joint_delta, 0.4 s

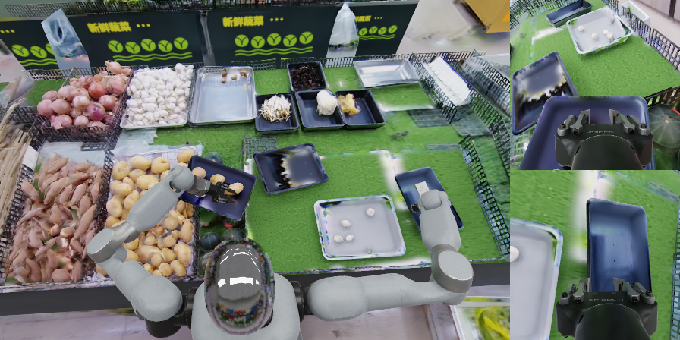R joints 34 6 -95 64 54 -37 -21, 422 -806 93, 34 -35 -87, 9 -91 40, 43. L joints 12 -42 33 -90 -15 6 62, 501 37 138, 5 -69 -72, -90 28 -33, 35. Camera -128 -30 1363, 53 -2 -85, -6 -100 -1

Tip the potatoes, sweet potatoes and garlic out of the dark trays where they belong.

R500500501500500500500501 L527614441496454358606501
